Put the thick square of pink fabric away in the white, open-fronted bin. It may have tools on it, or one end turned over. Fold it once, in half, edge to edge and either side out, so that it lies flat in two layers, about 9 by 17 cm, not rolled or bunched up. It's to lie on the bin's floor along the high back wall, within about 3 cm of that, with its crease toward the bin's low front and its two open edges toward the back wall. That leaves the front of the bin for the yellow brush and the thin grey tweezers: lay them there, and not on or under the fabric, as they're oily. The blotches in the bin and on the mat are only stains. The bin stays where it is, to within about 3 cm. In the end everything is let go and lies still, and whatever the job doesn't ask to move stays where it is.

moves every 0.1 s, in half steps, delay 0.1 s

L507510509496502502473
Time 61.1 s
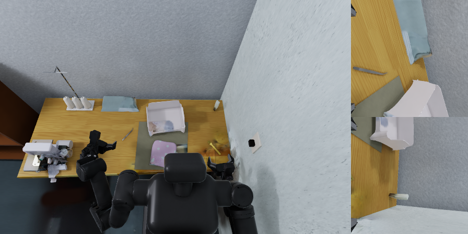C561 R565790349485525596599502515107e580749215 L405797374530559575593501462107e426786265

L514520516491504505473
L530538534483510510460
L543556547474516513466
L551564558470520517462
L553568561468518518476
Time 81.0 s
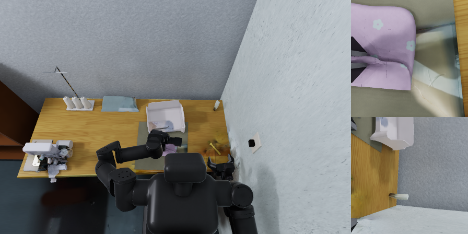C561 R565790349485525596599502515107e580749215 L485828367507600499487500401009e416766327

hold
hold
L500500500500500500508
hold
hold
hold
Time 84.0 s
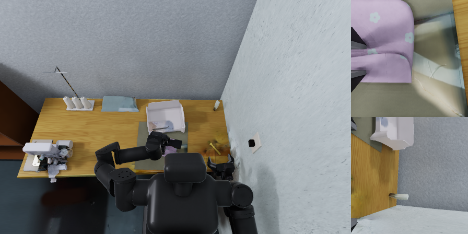C561 R565790349485525596599502515107e580749215 L485829365507600499482500402031e415767326

L498512498
L498512498
L500510498
L500510500
L500500500
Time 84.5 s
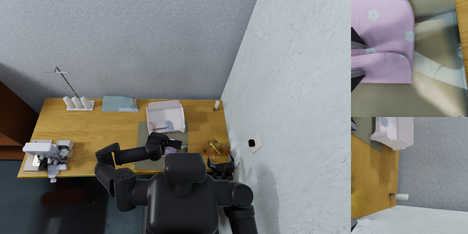C561 R565790349485525596599502515107e580749215 L485831365507600499482501402031e415767325

L500500500
hold
hold
hold
L500502500500500500468
L500502500500500500468
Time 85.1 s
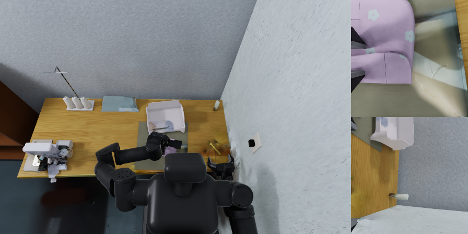C561 R565790349485525596599502515107e580749215 L485831365507600499482500402026e415767325

L498502500500500500480
L496506496500500500485
L496506496500500500485
L496506496498500502486
L496504496
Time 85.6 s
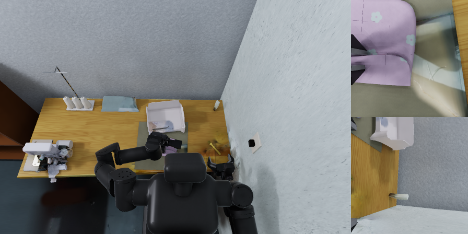C561 R565790349485525596599502515107e580749215 L485830365507600500482501402015e415767325

L496502496
L496504496
L496504496
L497506494
L497506494
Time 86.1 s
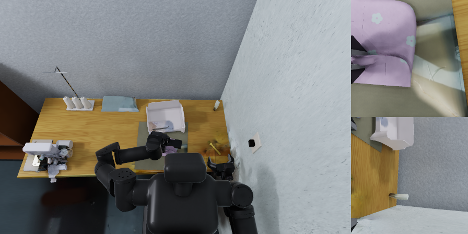C561 R565790349485525596599502515107e580749215 L485830366507600500482501402012e415767326

L500500500500500500490
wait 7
L500494500502498500490
L500486500506498501490
L499466506516494500490
L498448514522490499490
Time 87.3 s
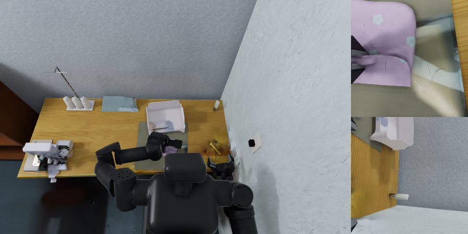C561 R565790349485525596599502515107e580749215 L485828366507600504484505401012e415766326

L502434520532488498490
L501424528541484497490
L503420529543484497490e518512504
L506418533545484497490e524536485
L503422539543486491490e518542470
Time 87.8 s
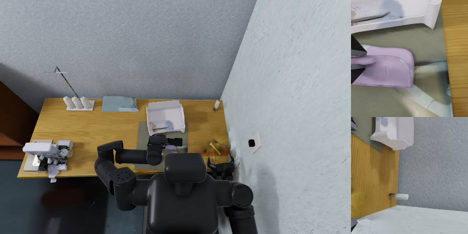C561 R565790349485525596599502515107e580749215 L485808374506592539498539408011e416766328

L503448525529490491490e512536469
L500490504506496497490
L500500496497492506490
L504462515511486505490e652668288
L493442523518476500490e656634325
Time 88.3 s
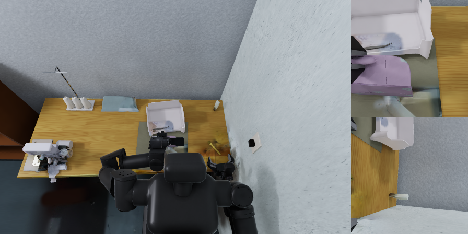C561 R565790349485525596599502515107e580749215 L489799378508584554500554416011e422776319

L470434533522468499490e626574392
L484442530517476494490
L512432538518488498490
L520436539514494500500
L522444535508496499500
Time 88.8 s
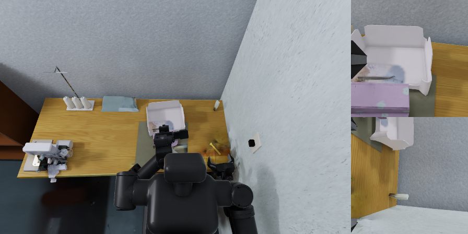C561 R565790349485525596599502515107e580749215 L489782386498573568513568428000e447792302

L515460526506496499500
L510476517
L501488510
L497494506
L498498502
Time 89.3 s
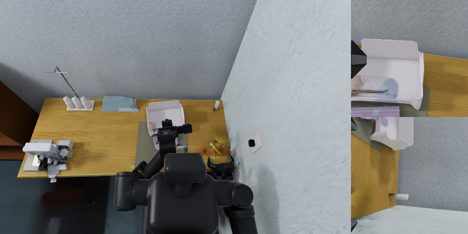C561 R565790349485525596599502515107e580749215 L493775391497571571514570430000e456791305

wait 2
L494510497496500498514
L493524493492500497508
L484552484482502496516
L481572476473504493511
L475582473471502492519
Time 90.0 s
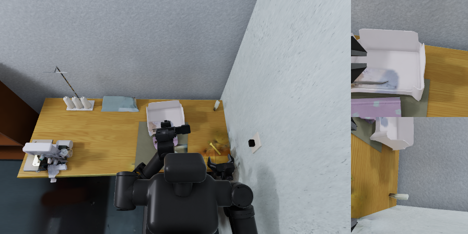C561 R565790349485525596599502515107e580749215 L491782389501577564515563424013e455792302

L477586473469500490513
L474586479467502492510
L476584481467502490500
L478580481469500490500e517504474
L480578484471502492500
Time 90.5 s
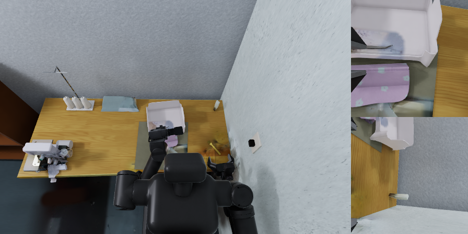C561 R565790349485525596599502515107e580749215 L486805383510592538516536408031e456794294

L486558486477500493500
L485538492484500496500
L495518495492500499500
L496506498
hold
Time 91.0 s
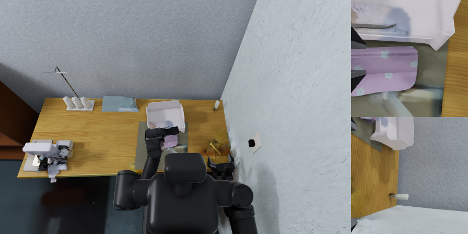C561 R565790349485525596599502515107e580749215 L483813382513595528517525405031e458794292

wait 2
L504508502
L507514507
L514526518496498500511e480496530
L519536524492496499511e479494542
L511538523492496501510
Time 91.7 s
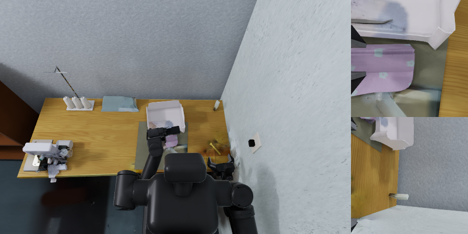C561 R565790349485525596599502515107e580749215 L486818383514596524519521404038e457794294

L510534517494498499505
L505530511494498499500e479496524
L499526508494496499500e467494526
L495518507
L500512504498500502500
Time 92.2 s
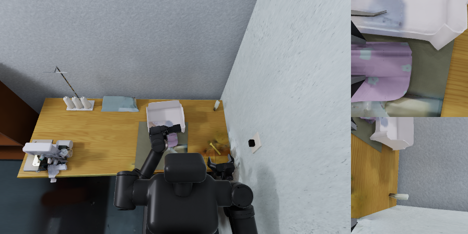C561 R565790349485525596599502515107e580749215 L487827386514597519521515404045e453792301

L498506502498500500494e482496514
L500500502500500500494e480496512
L495496505502500502495
L500496504
L498496504
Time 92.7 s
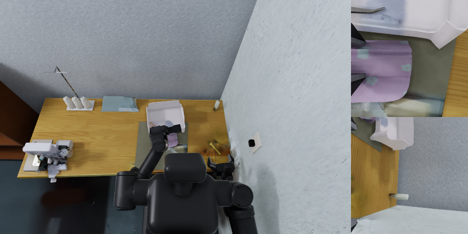C561 R565790349485525596599502515107e580749215 L488828386514598517522514403039e451792302

L498498504
hold
L498498502500500500491
L500498500500500500491
L500496500500500500486
L500492500500500500490e465490522
L500490500502500500484e455488525
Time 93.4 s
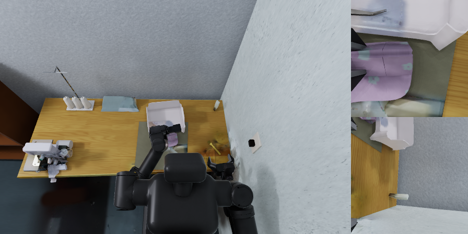C561 R565790349485525596599502515107e580749215 L487827386514597517523514404027e449791303

L500486502506502503485
L504486500508502501476
L502488498508502503480e473494509
L500490496508500503482e466490512
L502490496510502503487
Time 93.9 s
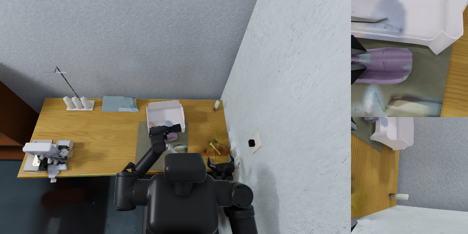C561 R565790349485525596599502515107e580749215 L487824387512596523522520405012e443790306

L502496496504502500491
L503502494500500500493
L500504496498500500493
L500504496498500500493
L502504496
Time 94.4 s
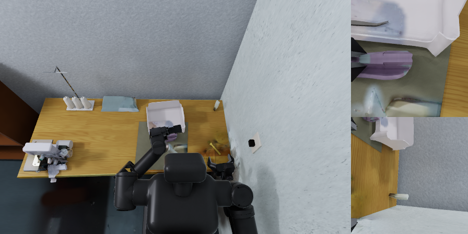C561 R565790349485525596599502515107e580749215 L487822387512596527522524405007e440789307

L502504496
L500504496
L500504496
L500502498
L500502498
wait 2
L502496496502502500494
L502488496506502501494
L503472494512502503505
L502456496518502504500e473490509
L508444497524506505500e471490511
L512436501530508506500
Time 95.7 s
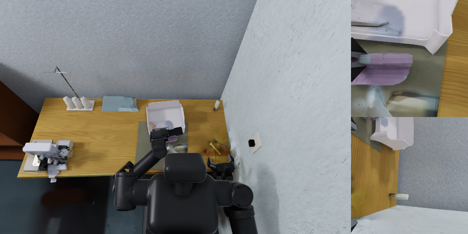C561 R565790349485525596599502515107e580749215 L488817385510594533519531407007e438789306

L518434500532506504500
L516434502534506504500
L517440508532508504506
L516444514532508504500
L511458513526504503500
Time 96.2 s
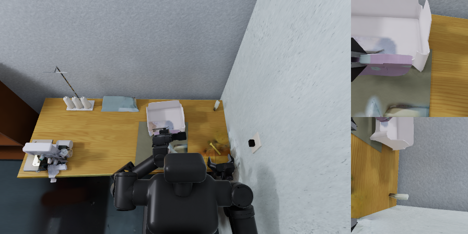C561 R565790349485525596599502515107e580749215 L492803386509582557512556418007e436789305

L507470509516504502500
L504482504508502501500
L500488504
L499490506
L500490504
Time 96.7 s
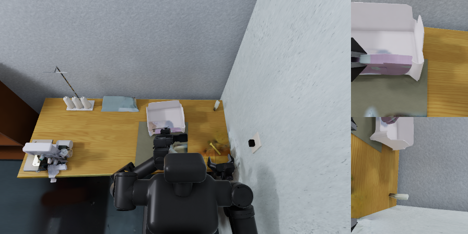C561 R565790349485525596599502515107e580749215 L493799387509576564510563423007e435789304

L500490504
L499490506
L500492504
L500494502
L500496502
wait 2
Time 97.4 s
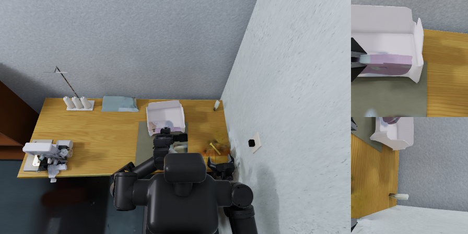C561 R565790349485525596599502515107e580749215 L493798387509576565510564424007e435788306

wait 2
L498502514
L497504528502500500500
L491508559506500503500
L488512581506500503500
L483514593506498501500
L485514595506498501500
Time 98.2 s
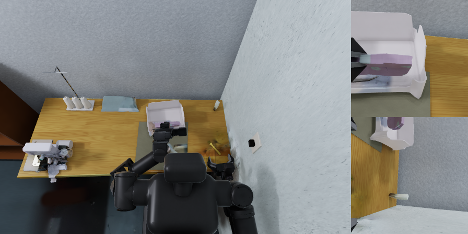C561 R565790349485525596599502515107e580749215 L491800403509573568509567427007e436787311

L483516593506498501500
L485516591506498501500
L486518583
L487516579502500500500
L488514567
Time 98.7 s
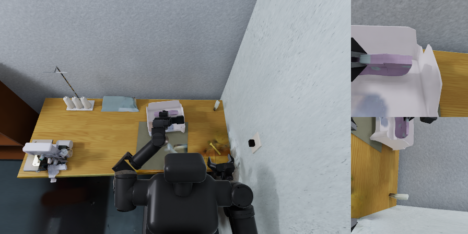C561 R565790349485525596599502515107e580749215 L489805423509570571509570429007e439784318

L490514553
L497518528504500500500
L497520510506500501500e492496503
L502526484506500501500e485504488
L501524472508500503500
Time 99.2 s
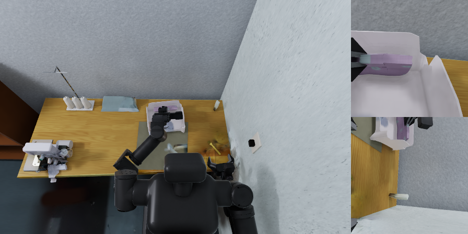C561 R565790349485525596599502515107e580749215 L487808432508566574509574433007e440783320

L508530465508500503500
L506536464510500503500
L506540468510500501500
L504548470510500501500
L500542480510502501500
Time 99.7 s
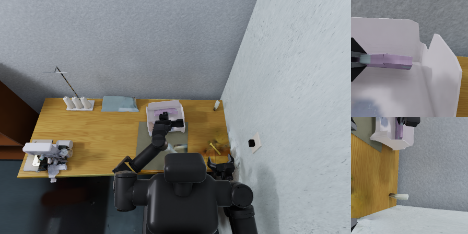C561 R565790349485525596599502515107e580749215 L488814425506557582508582443007e438786313

L500538486508502503500e492506481
L497526494
L500516496
L500508498
L500506498
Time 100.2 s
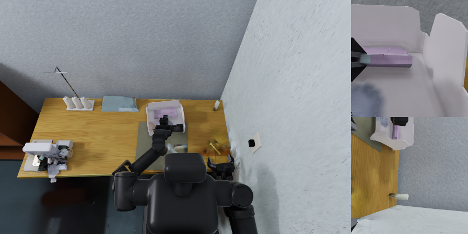C561 R565790349485525596599502515107e580749215 L488819424506554584507584446007e438788310

L502506498
L502506498
L502504498
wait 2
L502502498500500500514
hold
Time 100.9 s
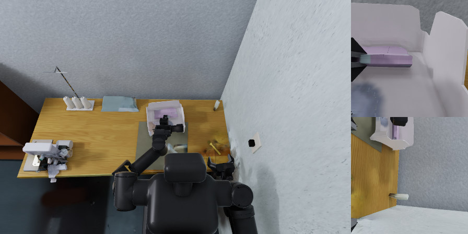C561 R565790349485525596599502515107e580749215 L488819424506554584507584446009e438788310

L498502500500500500496
L498502500500500500490
L498500500500500500494
hold
hold
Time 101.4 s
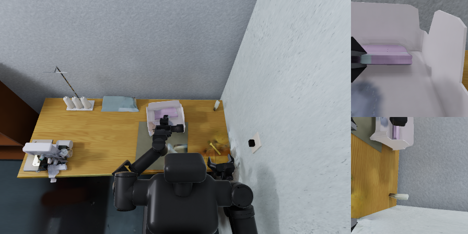C561 R565790349485525596599502515107e580749215 L488820424507554584507584446009e438788310

hold
L500500500502500500505
L500500498502500500505
L501502490500500500508
L502500484500500500506
L504502470
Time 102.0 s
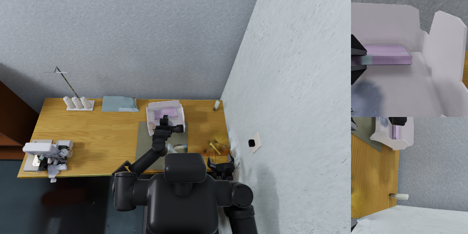C561 R565790349485525596599502515107e580749215 L488820422506553584507584446017e437788308

L507502459
L508494449496500500500
L509482443494500499500
L500460434492500497500
L491448424488502497500
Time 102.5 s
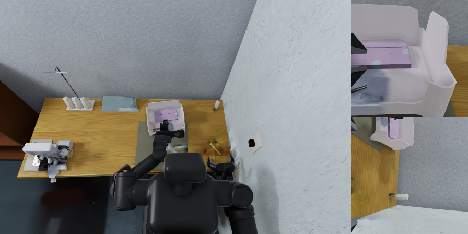C561 R565790349485525596599502515107e580749215 L489816411506557582507582443018e434789303

L473440418486502498506e441482487
L460438415484500498506
L447440421483500490506
L438446430482500484500
L415462454481494470500
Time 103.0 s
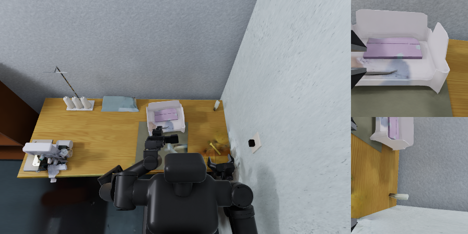C561 R565790349485525596599502515107e580749215 L479802390510569572511571431025e419784297

L402476474479490455500
L383482488478486449500
L372482493479482443500e490492382
L364486496479480443500e518508399
L360490495477478443500e528516431
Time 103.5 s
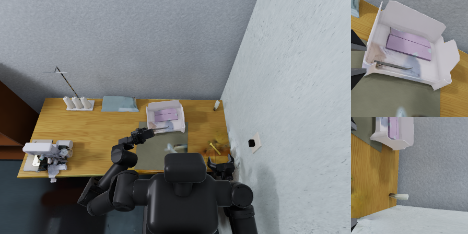C561 R565790349485525596599502515107e580749215 L457798383538573557540543419026e406777279

L391494501484482462500
L433498504493488477500
L470500500497494490500
L488502501
hold
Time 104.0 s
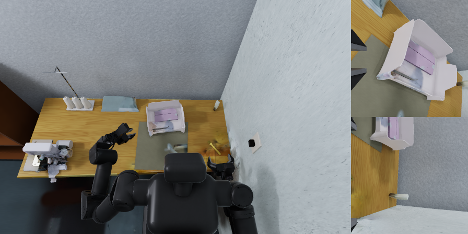C561 R565790349485525596599502515107e581750216 L438797383551567554556522420026e410779271

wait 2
R501510508494500499494
R502520518490500499494
R503534539480502498479e558548541
R506552553472504495482e571572565
R498550564471498492470
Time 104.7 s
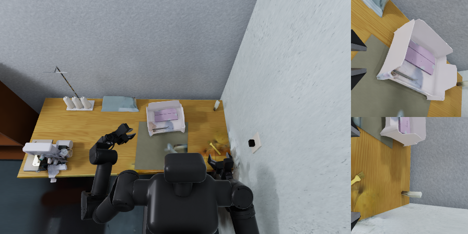C561 R567799354488538592599503512092e585755219 L439797383551567554557522421026e410779271

R502552569468500496479
R500500500500500500500
R500500500500500500509
R498552480478500501512
R499510506496500500508
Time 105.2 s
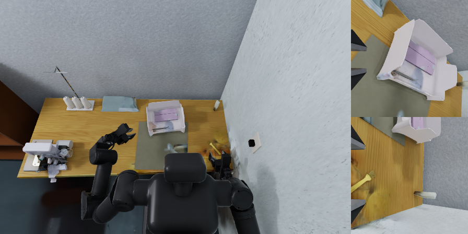C561 R566806355488548587599503512076e588761224 L438797383551567554557522421026e410779271

R500496504
hold
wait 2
R500494498502500500500e496496496
R501478494512500503500e486482482
R500460486520500504500e476464467
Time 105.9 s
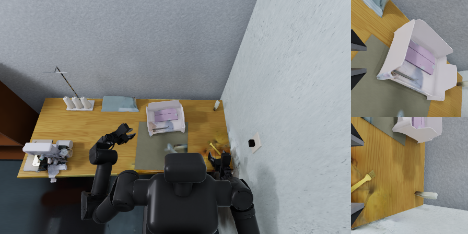C561 R566804356488545588599503512078e587761224 L438797383551567554557522421026e411779271

R501456474524500503500e468452460
R498450468524498503500e467448460
R496460463518498500500e470450466
R499474474512498499500e481466478
R500496486e491484491
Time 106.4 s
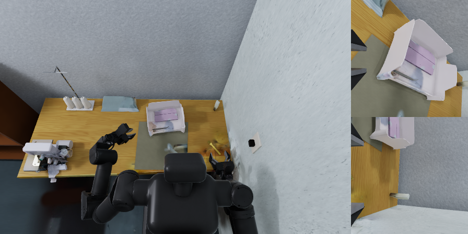C561 R565791351485525596599502515078e581751216 L438797383551567554557522421026e410779271

R502504496
hold
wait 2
L519502496498506500500
L537504492496512500500
L578504487494522501500
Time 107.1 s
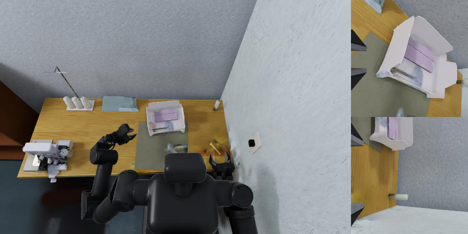C561 R565790350485524596599502515078e580750215 L441798382552567552555520419026e410779272

L609504481494530501500
L630504477492538499500
L632508475492538501500
L633508480494538501500
L635510480492538501500
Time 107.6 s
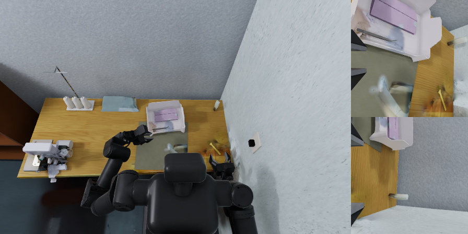C561 R565790349485524596599502515078e580750215 L474801376565571527526513404026e411780285

L634516488492534501500
L638520494494534499500
L639524496494532499505
L637524498494530501505
L637524498494530501500
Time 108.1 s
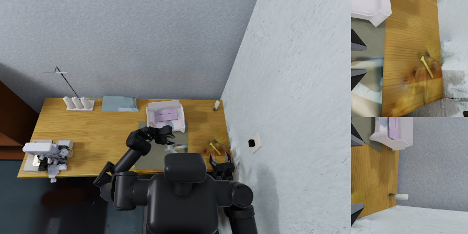C561 R565790349485524596599502515078e580750215 L509807373569572502497505400030e423783305

L637524500494532499500
L633526502494528501500
L629528503496524502500
L623532502498516500500
L614536505498508502500
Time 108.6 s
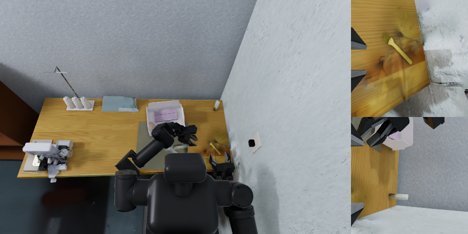C561 R565790349485524596599502515078e580750215 L543815373568571483475501403030e446782322

L608538505e580478538
L606538509e576472537
L584542508
L570540502
L538532504
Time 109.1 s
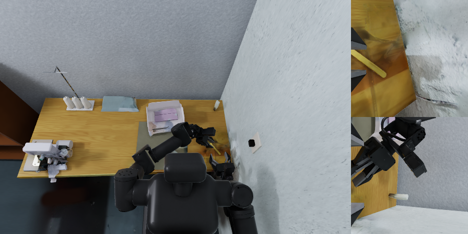C561 R565790349485524596599502515078e580750215 L567824373569570481474499403030e463777330

L511524509505502507500
L504512504
L497504506
L498498504
L498498504
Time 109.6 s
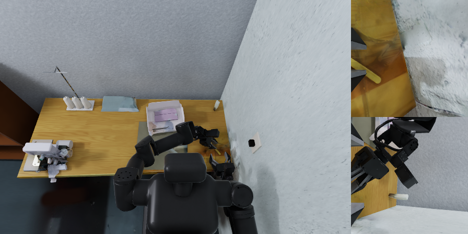C561 R565790349485524596599502515078e580750215 L571828373567572481474499404030e465770337

L498498504
L498498504
L498500504
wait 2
L500504500
L500508498
L501508494
L501510492
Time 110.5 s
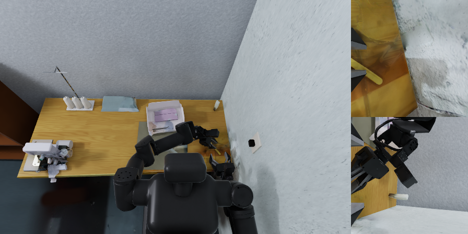C561 R565790349485524596599502515078e580750215 L571829374567572482474500403030e465770338

L501512492
L501512494e497494506
L500512496e499492508
L498512502
L498512500
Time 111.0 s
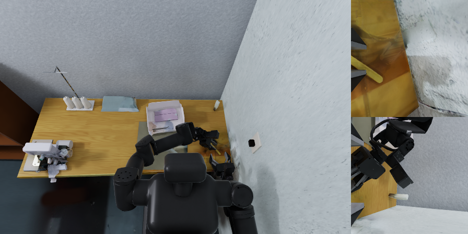C561 R565790349485524596599502515078e580750215 L571831372567572482474500404030e465769338

L500510498
L500512498
L500500500
L500500500500500500500
hold
